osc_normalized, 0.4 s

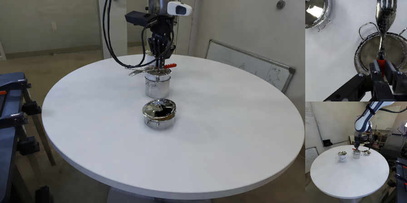R 633 -11 113, -1 -2 -100, -13 99 -2, 14. Camera 314 -594 361, 39 77 -51, 90 -43 3

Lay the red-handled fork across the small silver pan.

[-0.002, 0.000, 0.001, -0.003, 0.003, -0.007, 1.00]
